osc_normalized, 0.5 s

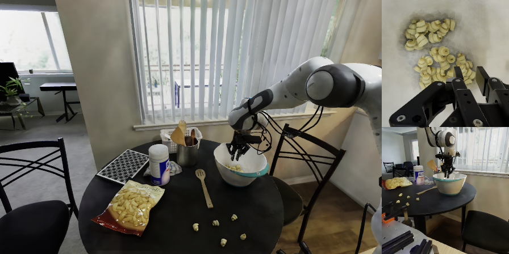R 664 32 148, 0 11 -99, 13 99 10, 23. Camera -89 521 736, 87 -26 -42, -28 -96 2

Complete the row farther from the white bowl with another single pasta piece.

[0.000, 0.032, -0.237, -0.006, 0.002, -0.003, 0.47]
